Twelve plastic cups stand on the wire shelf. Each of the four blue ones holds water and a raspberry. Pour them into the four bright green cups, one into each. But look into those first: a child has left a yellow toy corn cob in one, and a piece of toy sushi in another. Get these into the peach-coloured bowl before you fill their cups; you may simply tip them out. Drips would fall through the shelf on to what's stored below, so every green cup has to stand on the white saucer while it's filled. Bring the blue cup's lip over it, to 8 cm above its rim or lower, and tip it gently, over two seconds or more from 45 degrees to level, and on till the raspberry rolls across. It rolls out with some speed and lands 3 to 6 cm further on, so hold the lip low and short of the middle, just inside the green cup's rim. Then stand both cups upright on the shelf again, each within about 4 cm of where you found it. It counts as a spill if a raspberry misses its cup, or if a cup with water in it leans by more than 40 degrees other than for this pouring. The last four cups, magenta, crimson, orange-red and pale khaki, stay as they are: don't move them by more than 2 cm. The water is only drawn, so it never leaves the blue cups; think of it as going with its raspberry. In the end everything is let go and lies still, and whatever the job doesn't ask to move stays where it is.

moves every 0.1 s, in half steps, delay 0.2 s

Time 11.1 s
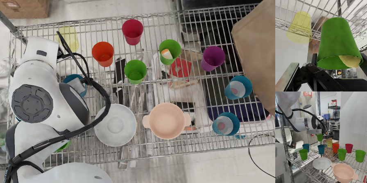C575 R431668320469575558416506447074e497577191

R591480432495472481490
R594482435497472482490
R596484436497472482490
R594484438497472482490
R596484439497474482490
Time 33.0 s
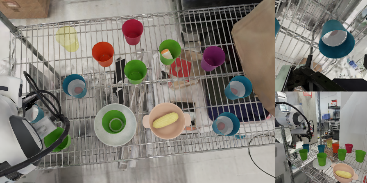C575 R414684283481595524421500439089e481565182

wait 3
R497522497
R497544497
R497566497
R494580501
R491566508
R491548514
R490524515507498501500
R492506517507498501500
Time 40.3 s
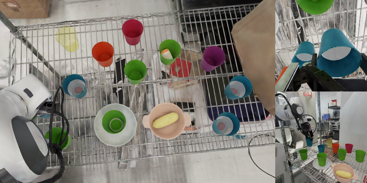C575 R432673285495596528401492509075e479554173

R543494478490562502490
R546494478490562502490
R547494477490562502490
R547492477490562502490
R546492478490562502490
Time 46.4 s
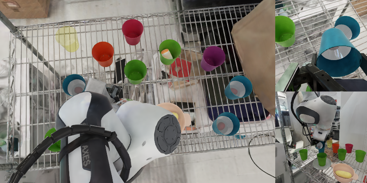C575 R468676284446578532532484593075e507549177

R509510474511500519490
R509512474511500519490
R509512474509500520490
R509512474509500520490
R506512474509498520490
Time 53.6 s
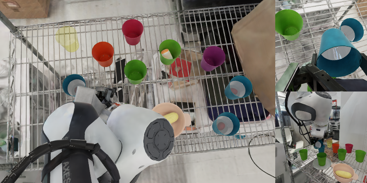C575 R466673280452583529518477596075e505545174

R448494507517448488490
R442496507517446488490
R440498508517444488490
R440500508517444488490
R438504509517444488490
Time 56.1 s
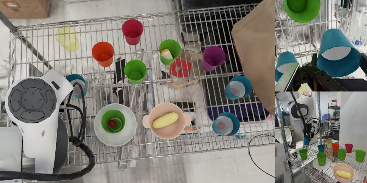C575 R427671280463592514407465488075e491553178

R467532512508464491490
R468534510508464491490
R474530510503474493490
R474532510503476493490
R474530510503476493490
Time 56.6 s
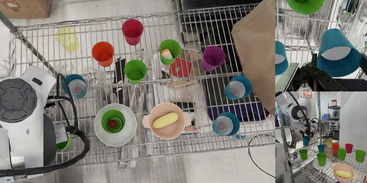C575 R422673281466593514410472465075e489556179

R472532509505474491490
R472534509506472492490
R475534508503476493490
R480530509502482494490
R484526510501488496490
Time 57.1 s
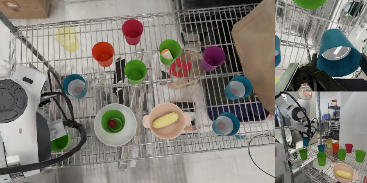C575 R419675281468594514414478453075e487558180

R487522510500492497490
R490520510498494499490
R490520510498494499490
R490520510498494499490
R489518507
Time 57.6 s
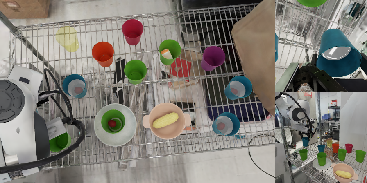C575 R418676281468594514416479451075e487559180

R492514507
R495506506
R499500504
R503496503
R506496499
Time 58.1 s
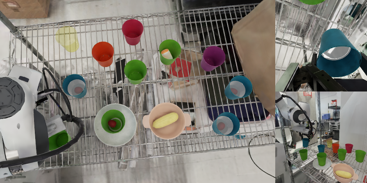C575 R416679282468594513417478449075e486562182

R505496497
R504498495
R502498494
R502498494
R502498494
R504498495
R504498495
R497508495505486494490
R489520494510472490490
R484532495516460487490
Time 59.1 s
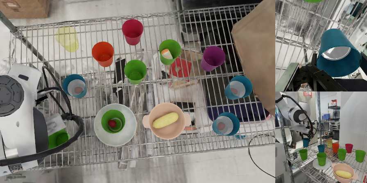C575 R417679282468594513417479448075e485562182

R481542498519454487490
R485552503521450486490
R487554510523450488490
R489562517518466494490
R489570520513480497490
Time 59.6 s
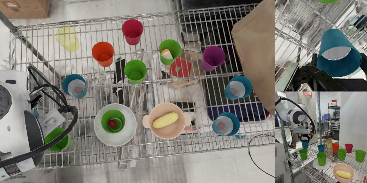C575 R415683280474596513432491427075e484564182

R488564521509490502490
R488556524507496503490
R485540524507498503490
R485526524507500503490
R485514524507500503490
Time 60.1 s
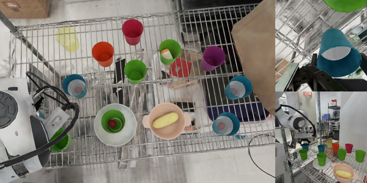C575 R416693279475596513441496419075e482569184

R485508524507500503490
R487506523507500503490
R488506521507500503490
R489508520507500503514
R492510517505500504514
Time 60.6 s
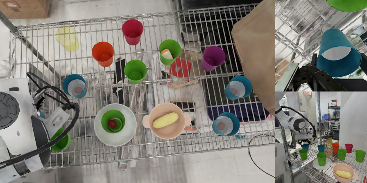C575 R415695280475596514441496419075e482571185

R493508512503500503514
R495506506502500501507
R496502502
hold
hold
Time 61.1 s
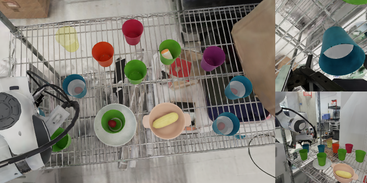C575 R414696282474595516441498419089e481573186

hold
R503500497
R503500497
R503500497
R503470497498504499500
R503442497498508499500
R523424493498518499500
R546414488497526497500
R576428476494530495500
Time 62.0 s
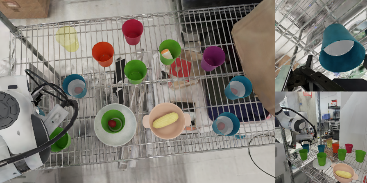C575 R413693283473595518441498420089e482572185

R597446466491532495500
R608462459491534495500
R611472456491534498500
R611478456493534499500
R609480457494536501500
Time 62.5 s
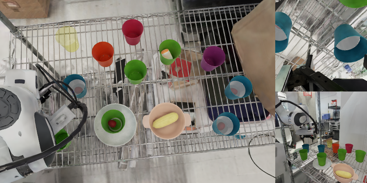C575 R426684285479595521428499431089e484562181

R608482459496536499500
R608482459496536499500
R605482459494536501500e534444468
R602482459496534502500e535446469
R604482461496534502500
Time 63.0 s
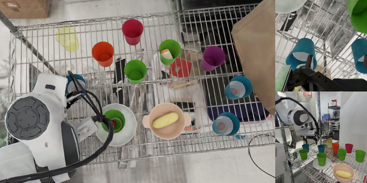C575 R445683282485596523417500445089e488555178

R606484462497534500500
R606484462497534500500
R601484461497534500500
R572484465497526500500
R566484466497526503500
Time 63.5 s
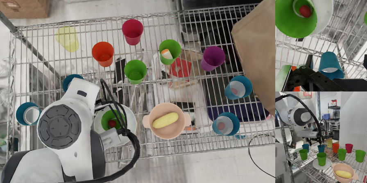C575 R463683280490596525408501460089e492550176

R559484468497524503500
R558486470497524503500
R545486472497520503500
R540486473497518503500
R534486474497518503500
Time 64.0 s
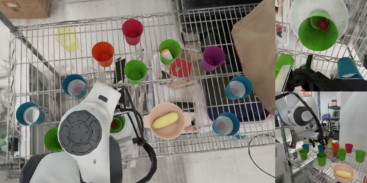C575 R473683278494597525405501470089e494548174

R534486474499516504500
R533486475500516503500
R530486476500514503500
R527486476497514503500
R526486475497514503500
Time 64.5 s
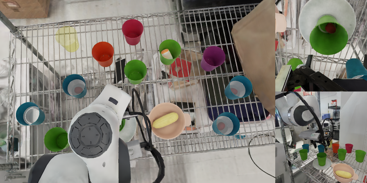C575 R478682278495597526403502475089e495547174

R525486476497514503500
R519486477497512503500
R513486477499510504500
R509488476499508504500
R506488477499508504500
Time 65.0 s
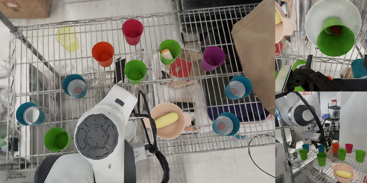C575 R481682278496597526402502479089e496546173

R506488477499508504500
R506486479499508504500
R505486481497506503500
R503490487
R502494491
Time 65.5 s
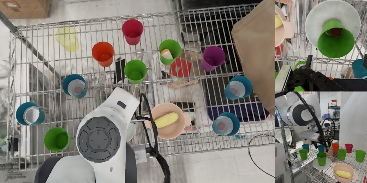C575 R482681276496597525402501481089e496545173

R501500496
hold
R500504503
R500504503
R500504503
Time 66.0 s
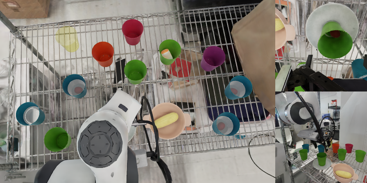C575 R482680274496597525402500482089e496544171

R499504504
R497504503
R499502504
R498502506
R498502506
R498502506
R498502506
R499504504
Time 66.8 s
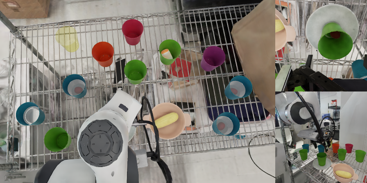C575 R482680274496597525402500482089e496544171

R499504504
R500504503
R499504502
hold
hold
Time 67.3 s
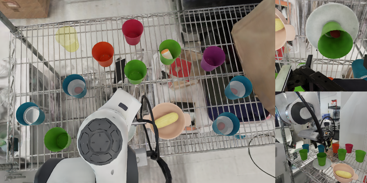C575 R482681275496597525402500482089e496544171

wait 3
R499524502
R500552503
R499574504
R501586508
R501570511
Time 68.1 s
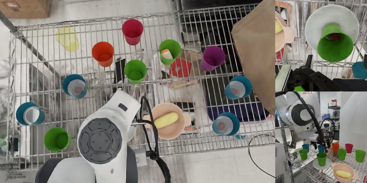C575 R482685274496597523402500482089e496547174

R500550513507500501500
R500524513507500501500
R498506512506500502500
R498496509
R498492509
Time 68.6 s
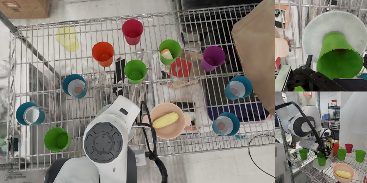C575 R482695274496597523402501482089e495553178

R499494507
R501494506
R500496503503498500460
R502498501503498500460
R501498498501498498460
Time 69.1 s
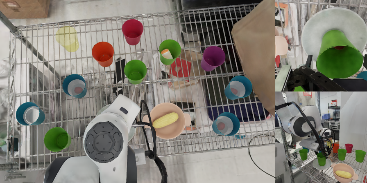C575 R482694275496597525402500483085e495553179

R501500496500500500460
R501500496500500500460
R501500496500500500460
R501500496
R501500496
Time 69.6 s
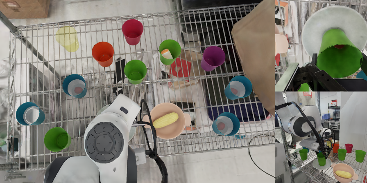C575 R482694276496597525402500482074e495552178

R501500496
R501500496
R500478497
R500454497
R492420501500496500490
R482388503502494501490
R469382506500492500490
R458388507498492499490
R446408510498492499490
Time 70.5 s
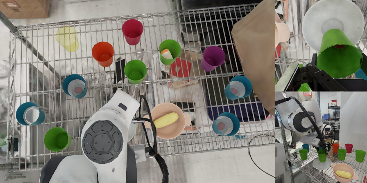C575 R480684279494596529402500480074e496549175

R439428518497492497490
R434446531498492496490
R430458541498494496490
R427470552498494496490
R425480558499496494490
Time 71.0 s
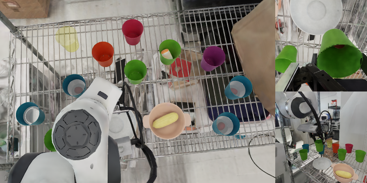C575 R469671281490595530403498475074e494543170

R423492564499496494490
R422502565499498494490
R420508567499498494490
R419510568501498496490
R418510570501496496490
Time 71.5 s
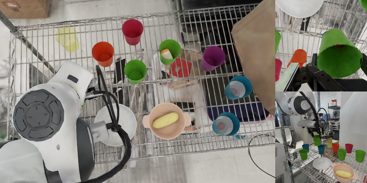C575 R454666288488595530405498469074e490547172

R416508571501496496490
R416508571501496496490
R414508572502498494490
R413516569502498494490
R413522569502498494490
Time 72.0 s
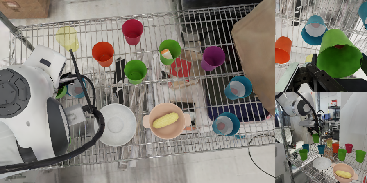C575 R438666299485594532407498464074e483557178

R422542565502498494490
R428556563502498494490
R444572553502498494490
R459574544502498494490
R469570534
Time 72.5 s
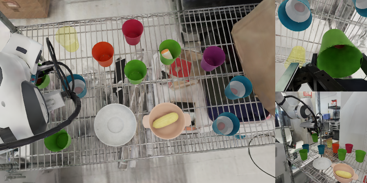C575 R424672306484593533408498460074e478570183

R480546528
R485534521501500496490
R489526517503500497490
R491526514
R493524512503498497490
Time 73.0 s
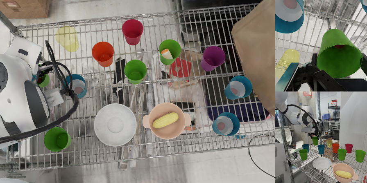C575 R421682309484593533409498459074e476581186

R491524514
R491522514
R493522515
R493522515504498495490
R494516513504498495490
